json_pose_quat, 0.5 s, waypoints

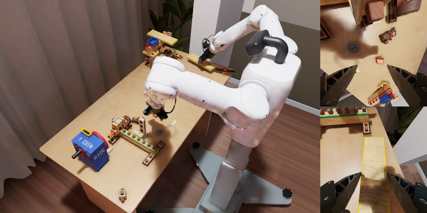R 479 -542 46, 49 -12 -86, -22 -98 1, 63. L 423 100 102, 22 -31 -92, 93 -23 30, 75. Camera -79 816 1036, 39 -58 -71, -83 -56 0
{"right": {"position": [0.479, -0.542, 0.046], "rotation": [0.033, 0.960, -0.105, 0.258], "gripper": 0.063}, "left": {"position": [0.423, 0.100, 0.102], "rotation": [0.194, 0.784, 0.590, -0.004], "gripper": 0.075}}

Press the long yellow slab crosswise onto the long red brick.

{"right": {"position": [0.431, -0.439, 0.080], "rotation": [0.045, 0.931, -0.248, 0.265], "gripper": 0.022}, "left": {"position": [0.423, 0.100, 0.101], "gripper": 0.076}}
